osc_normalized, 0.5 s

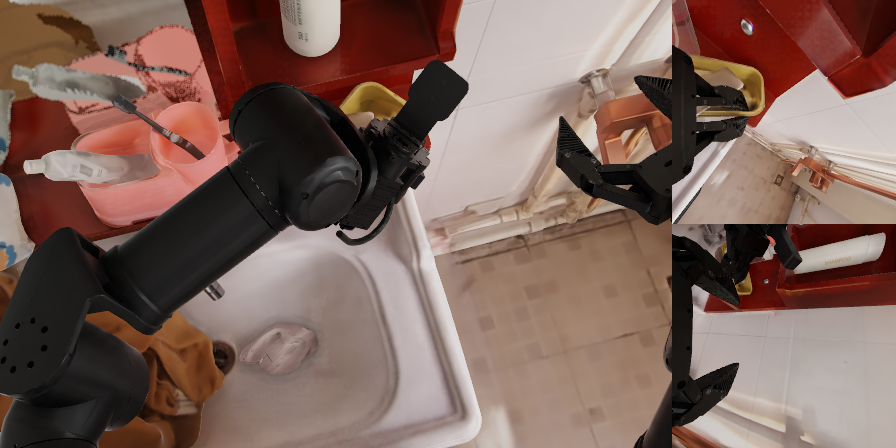R 483 -344 177, 94 23 -26, 25 -97 4, 95. L 533 -163 34, 48 -35 -80, -76 -62 -18, 9. Camera 166 17 902, 30 -8 -95, -24 -97 0

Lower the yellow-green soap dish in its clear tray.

[0.000, 0.000, 0.000, 0.000, 0.000, 0.000, -1.00, -0.002, 0.003, 0.070, 0.006, 0.004, 0.001, 1.00]
